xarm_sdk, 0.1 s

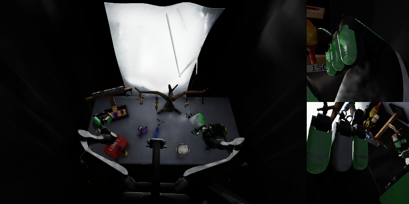R 416 -239 172, 17 62 -77, -81 -35 -46, 95, tips 33 134 68, 38 10 78, 23 75 5, 37 73 -8, 46 76 -27. L 484 375 153, 96 -29 -3, 29 96 -5, 23, tips 22 -95 80, 22 -46 83, 17 -74 18, 35 -74 8, 51 -73 -3. Camera -157 2 1291, 56 2 -83, 4 -100 0
right.set_servo_cartesian([415.9, -239.0, 171.7, -149.1, 26.2, -51.7])
right.set_gripper_position(850)
right.move_thumb(33.2, 133.8, 68.3)
right.move_index(37.7, 9.5, 77.8)
right.move_middle(23.4, 74.9, 4.8)
right.move_ring(36.8, 73.3, -8.0)
right.move_little(46.0, 76.0, -27.2)
left.set_servo_cartesian([484.2, 374.9, 153.3, -125.3, 86.6, -142.2])
left.set_gripper_position(203)
left.move_thumb(22.0, -95.3, 80.5)
left.move_index(22.2, -46.0, 82.6)
left.move_middle(17.4, -73.6, 17.7)
left.move_ring(35.1, -73.9, 7.5)
left.move_little(50.8, -73.2, -3.1)

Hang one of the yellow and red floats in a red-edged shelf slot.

right.set_servo_cartesian([414.7, -237.1, 170.6, -149.1, 26.2, -51.7])
left.set_servo_cartesian([484.3, 375.2, 147.1, -122.3, 87.0, -139.3])
left.set_gripper_position(0)
left.move_thumb(22.1, -95.4, 80.5)
left.move_index(22.2, -45.9, 82.6)
